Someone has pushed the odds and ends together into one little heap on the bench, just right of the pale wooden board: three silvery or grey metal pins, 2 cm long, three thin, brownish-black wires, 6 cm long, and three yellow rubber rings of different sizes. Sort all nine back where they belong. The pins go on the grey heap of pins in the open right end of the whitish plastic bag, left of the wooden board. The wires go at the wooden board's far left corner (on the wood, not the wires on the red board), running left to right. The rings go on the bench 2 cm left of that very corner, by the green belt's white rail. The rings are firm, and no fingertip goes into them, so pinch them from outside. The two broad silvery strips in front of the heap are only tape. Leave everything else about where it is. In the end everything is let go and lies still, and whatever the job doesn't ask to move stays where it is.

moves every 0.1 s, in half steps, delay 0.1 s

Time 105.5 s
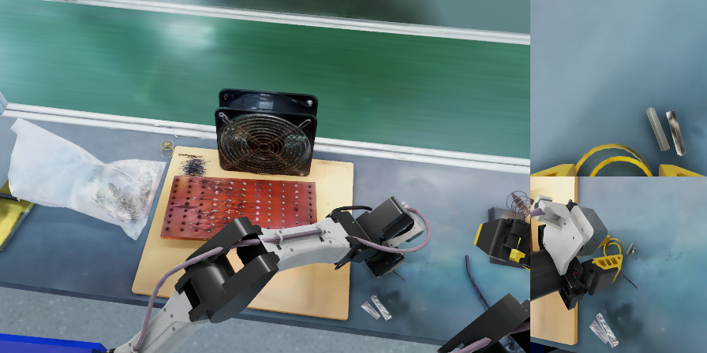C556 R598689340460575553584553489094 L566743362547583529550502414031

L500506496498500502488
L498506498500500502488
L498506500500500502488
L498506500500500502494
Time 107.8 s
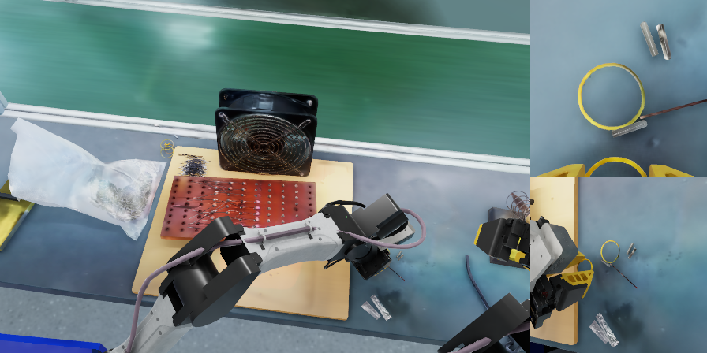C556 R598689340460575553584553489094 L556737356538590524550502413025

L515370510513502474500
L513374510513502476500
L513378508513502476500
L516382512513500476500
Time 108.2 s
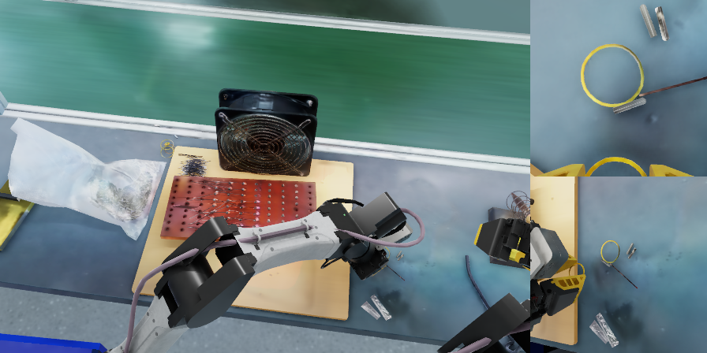C556 R598689340460575553584553489094 L554735355536590523550502413025

L520384514513500474500
L524384515515502474500
L526386517515502474500
L526386517515502474500
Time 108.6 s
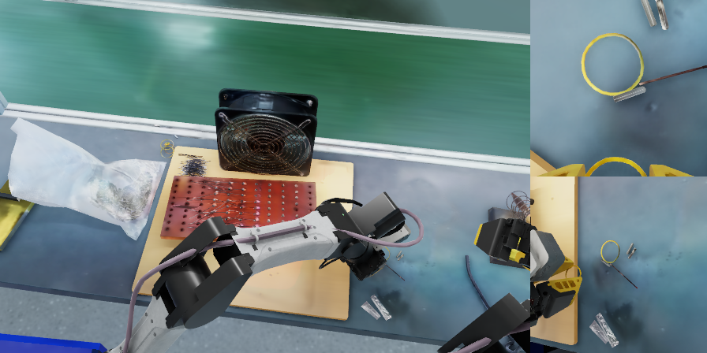C556 R598689340460575553584553489094 L553735354535591522550502413025

L526384517515500472500
L528384517515500472500
L526392517513500474500
L522416513512500480500
L518444512508500487500
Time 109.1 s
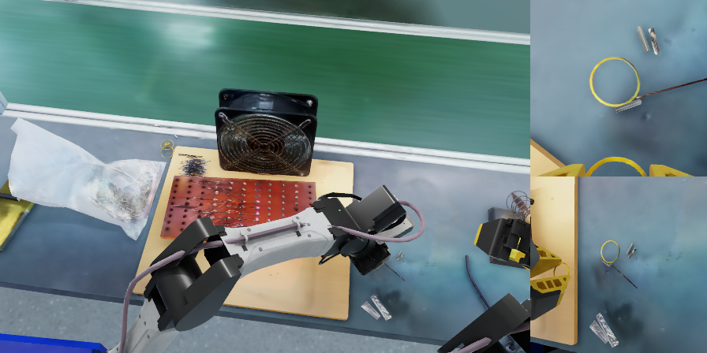C556 R598689340460575553584553489094 L555724356543587526550502413025

L511468507505502491500
L506486503
L502494502
L502496500
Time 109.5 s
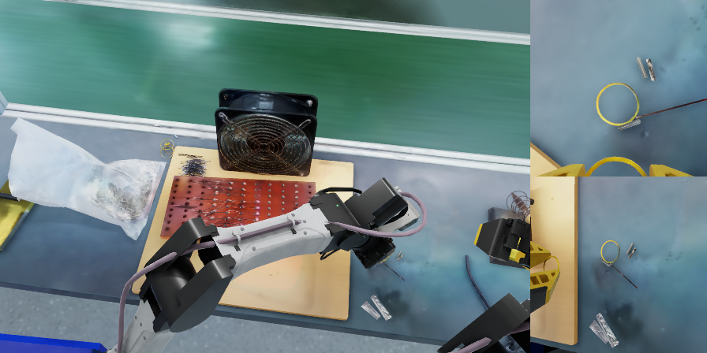C556 R598689340460575553584553489094 L557721356545585528550502413025

L502496500
L502496500
L502496500
hold
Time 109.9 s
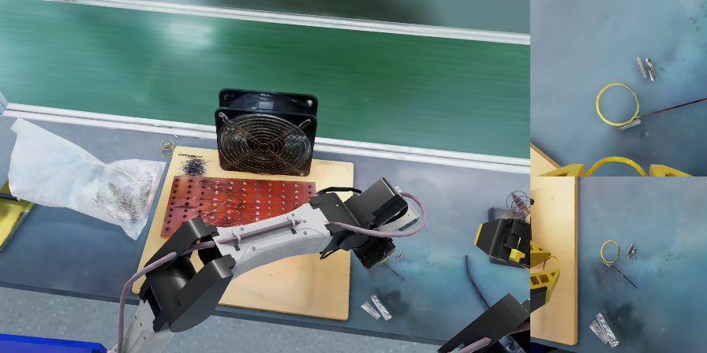C556 R598689340460575553584553489094 L557721356546585528549502413025

hold
hold
hold
hold
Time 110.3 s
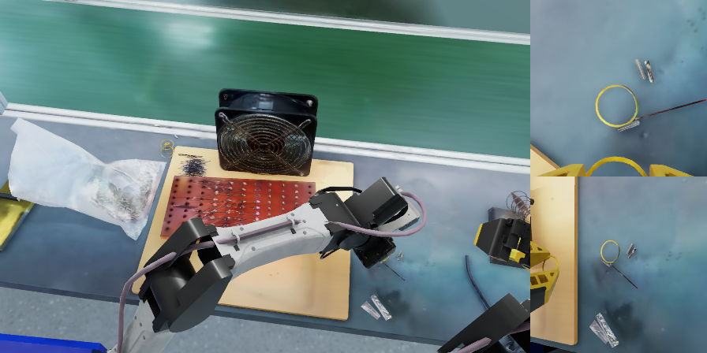C556 R598689340460575553584553489094 L557720356546584528549502413025

hold
L481500506500496500500
L464500515500492500500
L434504522498488502500
L414518523497486506500
L421530516495488509500
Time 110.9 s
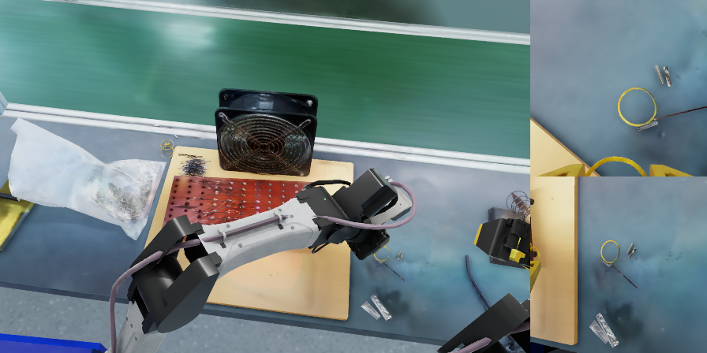C556 R598689340460575553584553489094 L550716361548582532554502416025

L421532514495490509500
L417532514497490508500
L409530517497488506500
L408528519497488506500
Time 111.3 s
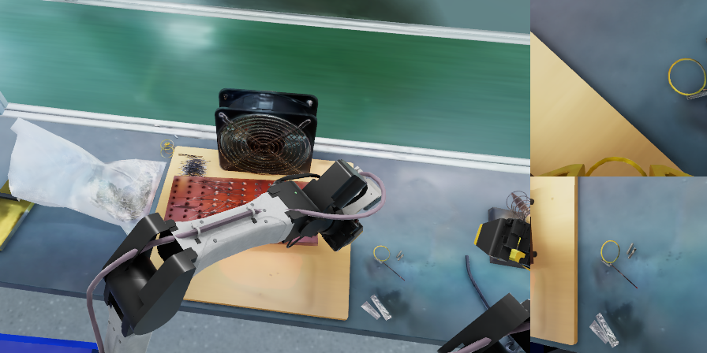C556 R598689340460575553584553489094 L538716366545582536560502420025

L407530517495488507500
L407534517495488509500
L434534506495492509500
L434534506493494507500
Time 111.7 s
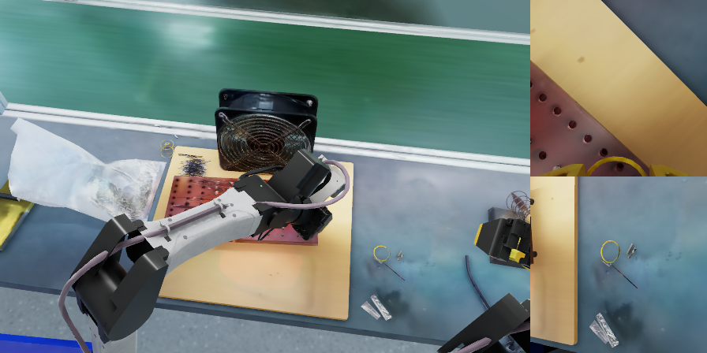C556 R598689340460575553584553489094 L524715371542581541567503425025

L426536507493492507500
L411536513493490507500
L434532506495492507500
L436532504495494507500
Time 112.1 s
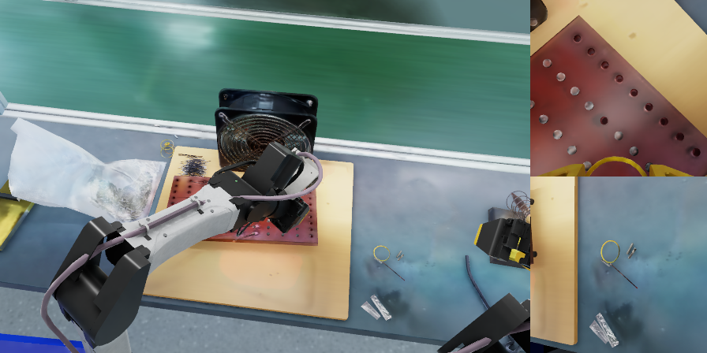C556 R598689340460575553584553489094 L513715376540581543571503430025

L428534507493492507500
L415536511493490507500
L434536506493494505500
L438536502493494505500
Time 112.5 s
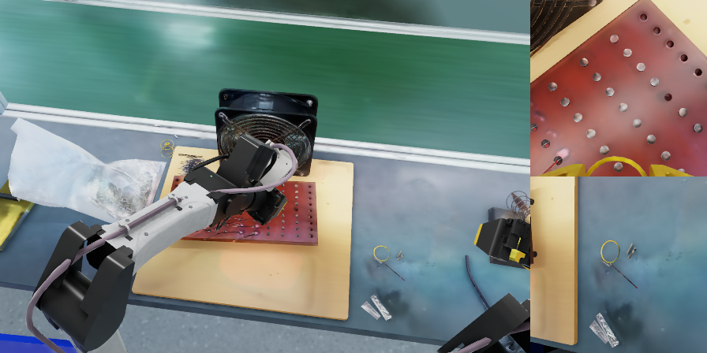C556 R598689340460575553584553489094 L502714380537580547576503435025

L432536504493494505500
L416536508493490505500
L438536504493494505500
L442536501491496505500
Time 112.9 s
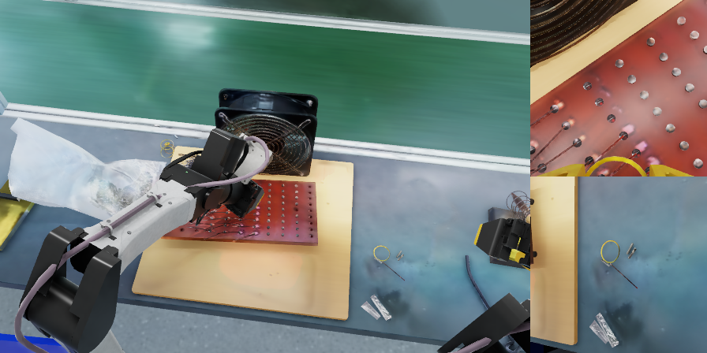C556 R598689340460575553584553489094 L491714384534580550580504440025

L436536504491494505500
L420536508490492503500
L439538497490494503500
L443538497490496503500
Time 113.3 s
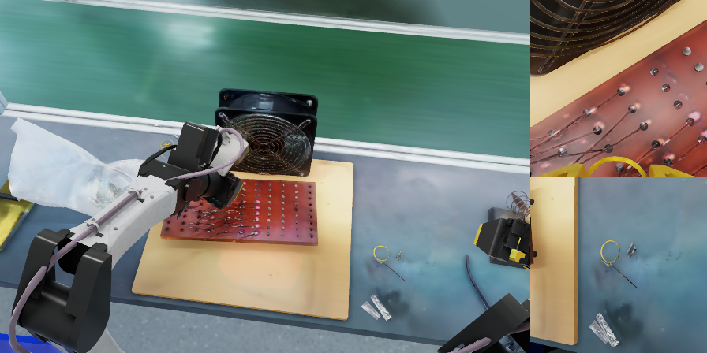C556 R598689340460575553584553489094 L480714389531580552583504445025

L437538500490494503500
L422536508490492503500
L444536501490494503500
L448538504490494501500
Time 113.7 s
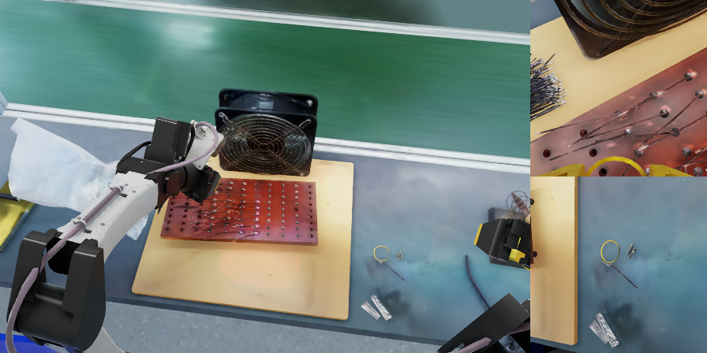C556 R598689340460575553584553489094 L468714392527579555587505450025

L445540513490494501500
L432542524490490501500
L454542520490494501500
L464546533490494499500
